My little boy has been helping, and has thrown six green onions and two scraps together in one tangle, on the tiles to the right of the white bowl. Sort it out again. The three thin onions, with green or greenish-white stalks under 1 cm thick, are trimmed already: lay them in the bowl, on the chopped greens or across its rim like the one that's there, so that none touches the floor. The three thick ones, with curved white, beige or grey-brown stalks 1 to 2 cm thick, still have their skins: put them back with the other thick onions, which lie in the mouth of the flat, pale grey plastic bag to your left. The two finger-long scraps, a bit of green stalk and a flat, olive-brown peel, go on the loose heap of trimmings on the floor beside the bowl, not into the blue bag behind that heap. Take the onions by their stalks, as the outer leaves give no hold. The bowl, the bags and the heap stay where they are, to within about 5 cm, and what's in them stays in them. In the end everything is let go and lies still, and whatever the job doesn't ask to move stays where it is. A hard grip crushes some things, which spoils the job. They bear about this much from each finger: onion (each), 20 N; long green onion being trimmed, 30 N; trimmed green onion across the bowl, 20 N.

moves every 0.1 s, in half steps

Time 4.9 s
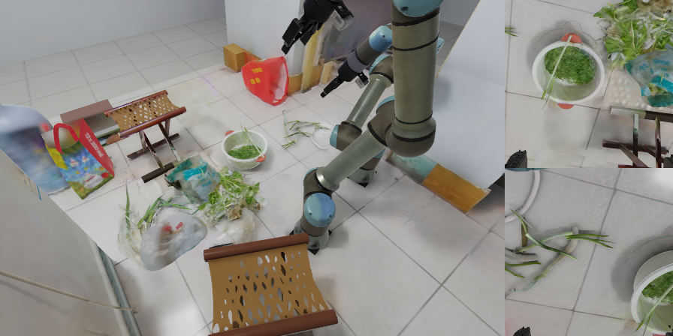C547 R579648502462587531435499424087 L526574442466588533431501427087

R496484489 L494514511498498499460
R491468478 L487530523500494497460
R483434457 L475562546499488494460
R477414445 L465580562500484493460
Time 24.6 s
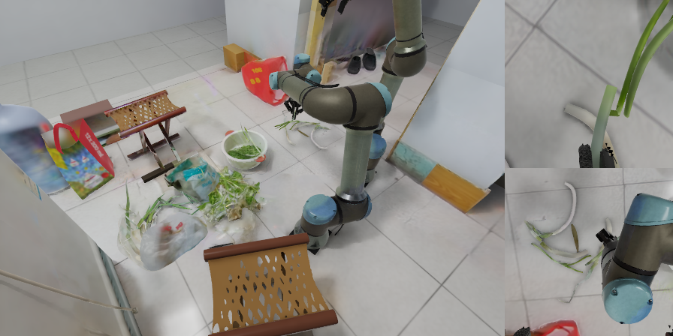C547 R575580533490598518414500450087 L553703533498600492405501530007

L383422439489484501500
L369456430489484501500
L365472430489484501500
L362492427488484503500
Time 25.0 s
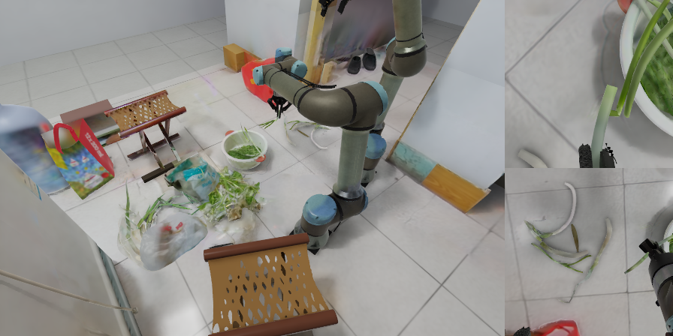C547 R575580533490598518414500450087 L529694521498599484402502520007

L363498426489486501500
L360502426490486503500
L362502424490486503500
L365508427488486503500
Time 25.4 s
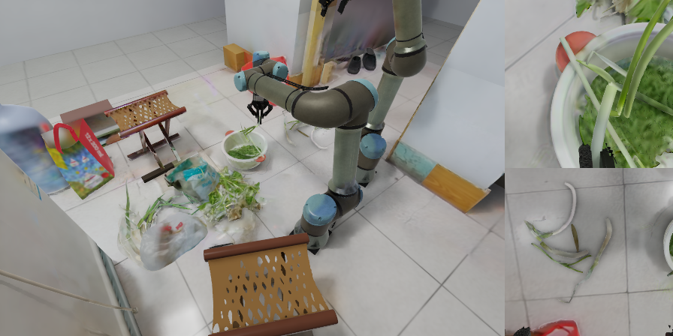C547 R575580533490598518414500450087 L503693507498598478401501511007

L366512428489486501500
L391542445492488501500
L417566457494492501500
L461606478
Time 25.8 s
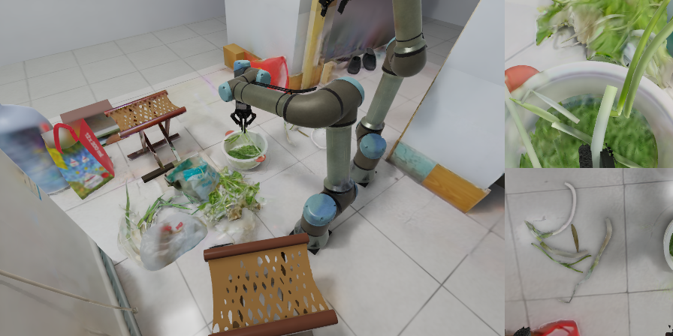C547 R575580533490598518414500450087 L484701498499596473400500504007

L483626489
L500624497
L501606498
L501580498
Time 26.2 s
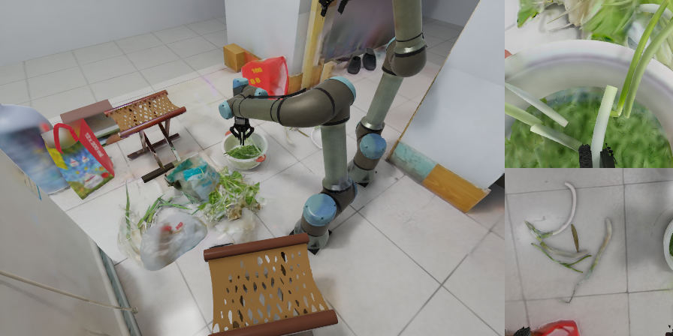C547 R575580533490598518414500450087 L483721497499596473400500504007

L501566498
L501546498
L502536497
L501522498
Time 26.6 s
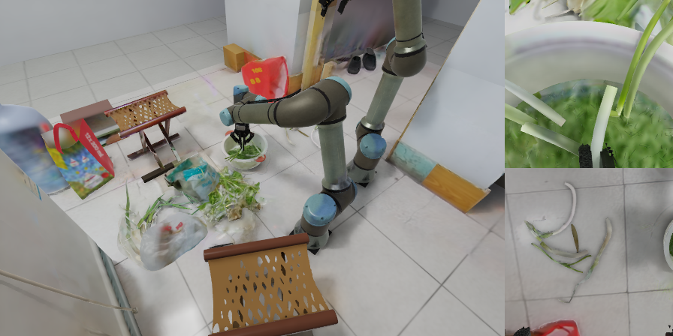C547 R575580533490598518414500450087 L483729497499596473400500504007

L501512498
L501506498
L501504498
L501504498
L501504498
L501504498
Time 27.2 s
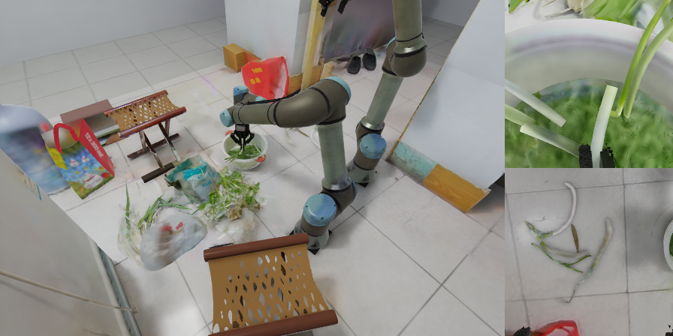C547 R575580533490598518414500450087 L483730497499596473400500504007

hold
hold
hold
hold
L500500500500500500519
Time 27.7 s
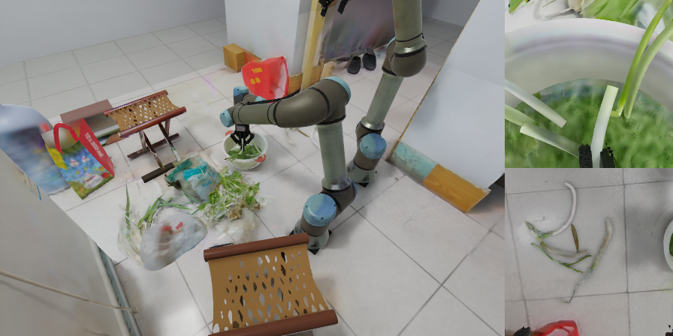C547 R575580533490598518414500450087 L483730497499596473400500504008

L500498500500500500519
L500498500500500500518
hold
L500478507
